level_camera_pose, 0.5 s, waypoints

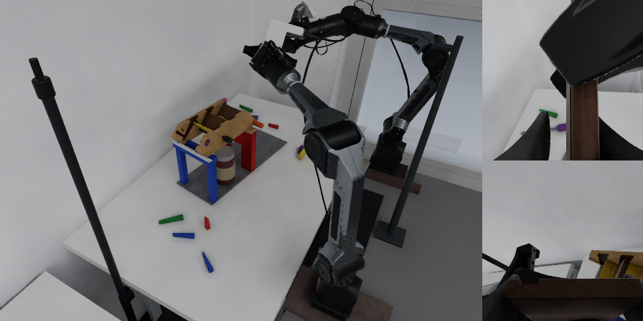R 104 346 964, -95 18 -26, -4 75 66, 63. L 86 379 947, 12 33 94, 96 20 -20, 21. Camera 775, 0 63 78, 100 0 0
R526587491405518474496575566063 L522595487512533594596520480021

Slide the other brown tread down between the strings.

R525587491405518473496576565022 L522595486512533594595522480021
